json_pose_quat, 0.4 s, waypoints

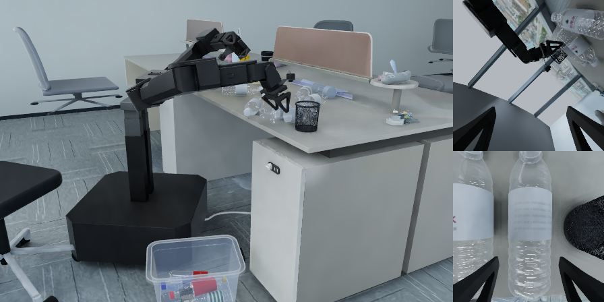R 575 -301 808, 40 17 -90, 54 -84 8, 68. L 384 51 995, 27 -95 -17, 63 31 -71, 81. Camera 524 -1827 1184, -10 93 -34, 99 11 0
{"right": {"position": [0.575, -0.301, 0.808], "rotation": [0.025, -0.933, -0.284, -0.220], "gripper": 0.068}, "left": {"position": [0.384, 0.051, 0.995], "rotation": [0.322, 0.186, 0.743, -0.556], "gripper": 0.081}}

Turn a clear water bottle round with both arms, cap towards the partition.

{"right": {"position": [0.552, -0.276, 0.876], "rotation": [0.032, -0.912, -0.319, -0.257], "gripper": 0.069}, "left": {"position": [0.391, 0.046, 0.991], "rotation": [0.302, 0.225, 0.739, -0.559], "gripper": 0.083}}
